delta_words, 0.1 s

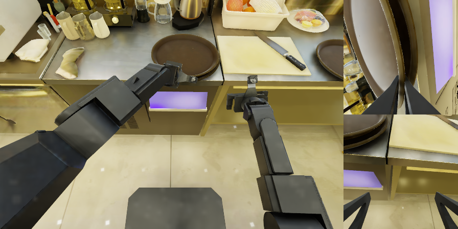R 295 516 389, 9 53 84, 99 -14 -1, 99. L 19 520 508, 20 70 68, -21 71 -67, 7. Base. Camera 568, 0 87 50, 100 0 0

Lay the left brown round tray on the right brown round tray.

R right 0 L right 3 down 3 near 1 tipaway 0 close 7
